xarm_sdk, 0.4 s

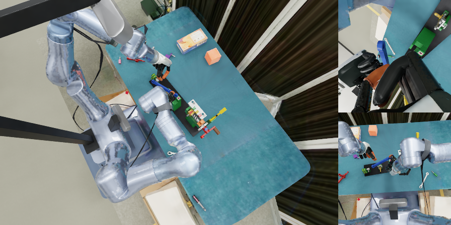R 355 12 276, 96 6 -26, -25 -19 -95, 11, tips -33 97 108, -57 108 137, -43 77 79, -57 76 66, -73 78 56. L 343 100 288, -22 -66 -72, 76 34 -55, 15, tips 12 97 115, 35 117 140, 30 83 80, 44 81 69, 59 84 56. Camera 197 -224 1051, 12 20 -97, 87 -50 0
right.set_servo_cartesian([355.1, 11.9, 276.3, -105.5, -9.5, -84.1])
right.set_gripper_position(94)
right.move_thumb(-33.1, 96.8, 108.3)
right.move_index(-57.0, 108.4, 136.5)
right.move_middle(-42.6, 77.1, 78.7)
right.move_ring(-56.9, 76.2, 66.1)
right.move_little(-72.6, 78.1, 56.4)
left.set_servo_cartesian([342.6, 99.7, 287.6, -142.5, 25.4, 132.1])
left.set_gripper_position(127)
left.move_thumb(11.7, 96.6, 114.6)
left.move_index(34.6, 117.4, 139.6)
left.move_middle(30.0, 83.4, 79.7)
left.move_ring(44.4, 81.4, 69.3)
left.move_little(58.5, 84.3, 56.3)

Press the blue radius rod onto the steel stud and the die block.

right.set_servo_cartesian([355.0, 11.6, 276.2, -105.5, -9.6, -84.1])
right.set_gripper_position(0)
right.move_thumb(-33.3, 96.7, 108.6)
right.move_index(-57.0, 108.3, 136.5)
left.set_servo_cartesian([325.8, 90.6, 293.3, -144.4, 23.8, 135.9])
left.set_gripper_position(178)
left.move_thumb(11.7, 96.7, 114.5)
left.move_index(34.6, 116.9, 139.4)
